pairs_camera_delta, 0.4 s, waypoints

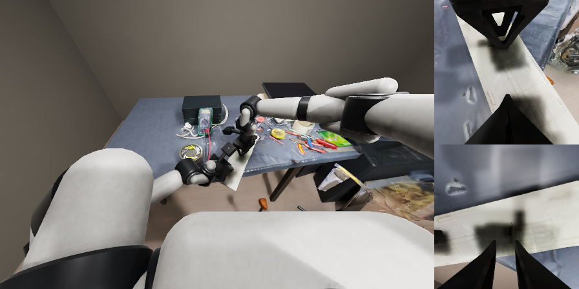R 118 40 653, -1 70 72, 63 -55 54, 23. L 54 96 618, 59 7 80, 64 57 -52, 0. Base. Camera 548, 0 -68 -73

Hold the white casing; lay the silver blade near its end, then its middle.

R: position x=+15 y=-14 z=-31 rotation rx=-0.1 ry=+0.3 rz=+0.0 grip=+1 | L: position x=+0 y=+0 z=-2 rotation rx=-0.6 ry=+0.0 rz=-0.3
